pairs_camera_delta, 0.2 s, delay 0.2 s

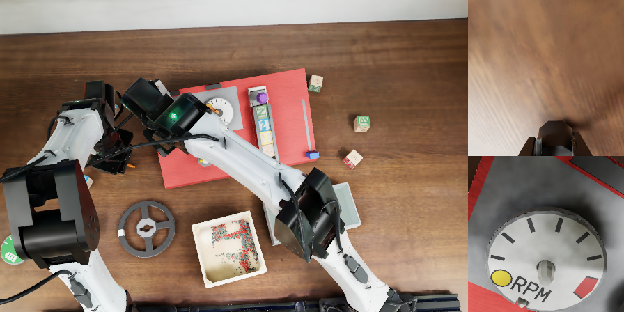R -117 -72 847, -8 -12 99, 77 -64 -1, 91. L -269 14 925, -3 38 93, 28 -89 37, 17. Camera 895, 1 -36 -93

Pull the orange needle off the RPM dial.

R: position x=+0 y=+0 z=+0 rotation rx=+0.1 ry=+0.1 rz=+0.3 grip=-1 | L: position x=+0 y=+0 z=+1 rotation rx=-0.4 ry=+0.0 rz=+0.2 grip=+29
